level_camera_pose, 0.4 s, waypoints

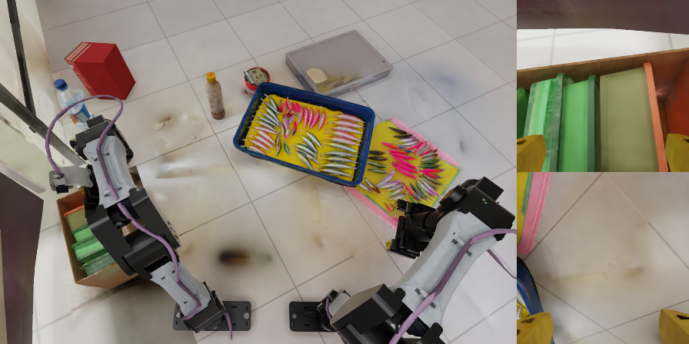R 320 656 185, -15 96 23, -30 17 -94, 63. L -426 668 257, -64 66 -40, -43 13 89, 70. Camera 854, 0 89 46, 100 0 0
R580664296485596523470517406063 L394667314436566460457513589070

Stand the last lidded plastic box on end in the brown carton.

R580664296485596522470517406080 L405656313428565477473505596086
